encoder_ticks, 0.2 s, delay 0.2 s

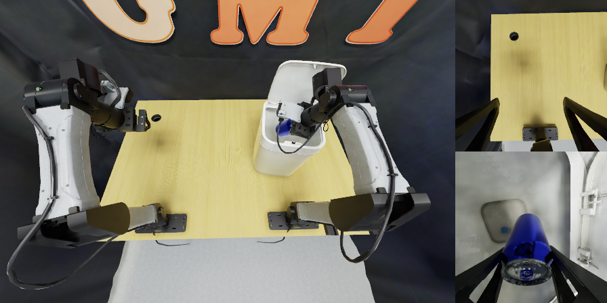R joints -1 79 87 -73 -5 -73, 306 -256 263, 42 9 -90, 88 -30 37, 64. L joints 14 77 97 -83 7 12, 277 315 313, 46 -1 -89, -1 -100 0, 98. Camera -74 6 738, 50 -2 -87, -2 -100 1
2042,2950,3035,1218,1986,1219,64,2202,2927,3154,1099,2124,2187,98

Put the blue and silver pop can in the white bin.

2048,2966,2904,1306,2026,1233,61,2202,2927,3154,1099,2124,2187,98
